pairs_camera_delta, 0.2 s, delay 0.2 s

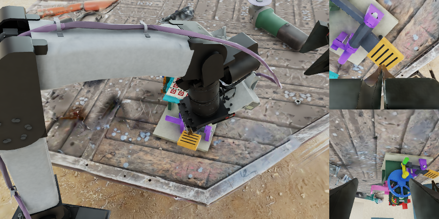R 345 -117 551, -18 57 80, -21 77 -60, 78. L 66 49 546, 20 50 84, 30 79 -54, 0. Camera 558, -8 -62 -78

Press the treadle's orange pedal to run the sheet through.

R: position x=+0 y=+0 z=+0 grip=-1 | L: position x=+0 y=+4 z=+2 rotation rx=-0.3 ry=-0.1 rz=+0.5
